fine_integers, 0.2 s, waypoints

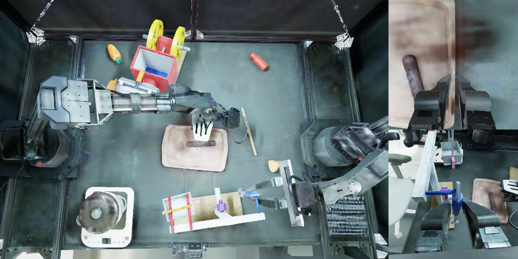R -146 -136 214, -10 89 -44, 99 12 3, 14. L 77 -15 23, -7 -1 -100, 99 -9 -7, 5. Camera -122 33 850, 22 -4 -97, -1 -100 4
-14571,-13621,21355,-14192,-16308,-9128,1432,7712,-1464,2274,-22939,-20896,909,528

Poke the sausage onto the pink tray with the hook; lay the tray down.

-15470,-13634,21443,-14130,-16188,-9147,0,7710,-1452,2029,-22920,-20840,838,0
